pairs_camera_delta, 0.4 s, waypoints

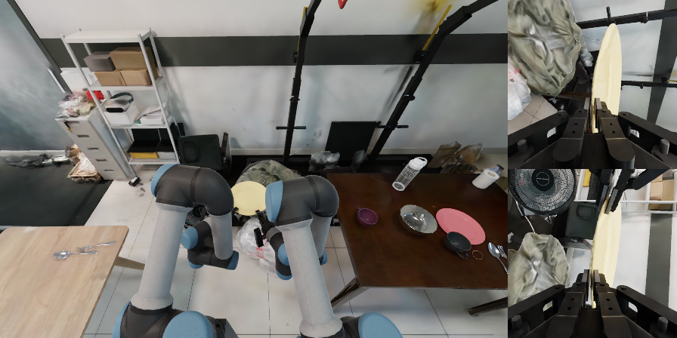R 23 226 1031, -39 -38 83, -15 -87 -47, 5. L -97 213 1043, 59 -25 77, 26 -84 -47, 5. Camera 1048, -1 -69 -72

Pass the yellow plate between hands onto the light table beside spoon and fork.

R: position x=+4 y=+4 z=-9 grip=+40 | L: grip=-5
